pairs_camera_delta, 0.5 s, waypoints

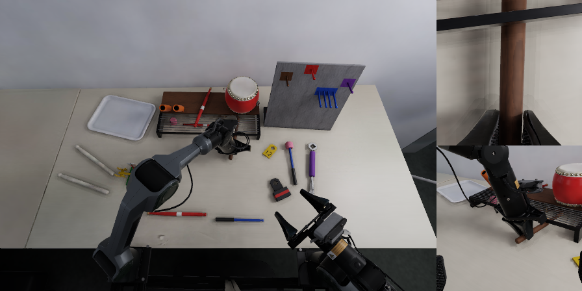R 206 167 639, -60 -61 52, 79 -53 30, 95. L 53 19 914, 24 25 94, 96 10 -27, 15. Camera 850, -2 -45 -89

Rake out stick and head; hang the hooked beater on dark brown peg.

L: position x=-62 y=-2 z=+1 rotation rx=+0.6 ry=+0.8 rz=+0.1 grip=-15
